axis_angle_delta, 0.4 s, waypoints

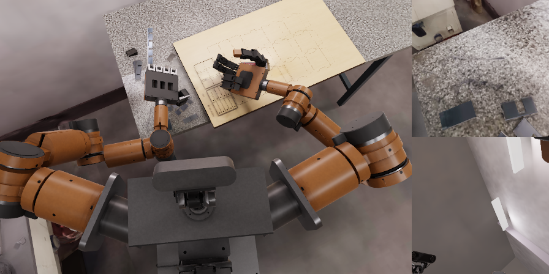R 497 -149 210, 20 52 83, 7 -85 52, 57, tips -96 -73 150, -108 -131 153, -84 -149 151, -37 -90 44, -19 -109 35. L 458 104 41, 1 13 -99, 85 52 8, 16, tips -95 81 142, -91 106 140, -56 108 137, -37 91 42, -19 109 34. Camera -159 -22 1264, 31 -1 -95, -9 -100 -1

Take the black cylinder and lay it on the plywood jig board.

right position: 0.0 0.0 0.0; rotation: -0.64 -0.50 -0.59 0.1; gripper: 5.5; thumb: 0.0 -0.1 -0.1; index: -0.1 -0.1 0.0; ring: 0.0 0.0 -0.1; little: 0.0 0.0 0.0
left position: 0.1 -0.1 0.5; rotation: 0.37 -0.89 -0.26 0.3; gripper: 1.5; thumb: 0.0 0.0 0.0; index: 0.0 0.0 0.0; middle: 0.0 0.0 0.0; ring: 0.0 0.0 0.1; little: 0.0 0.0 0.0
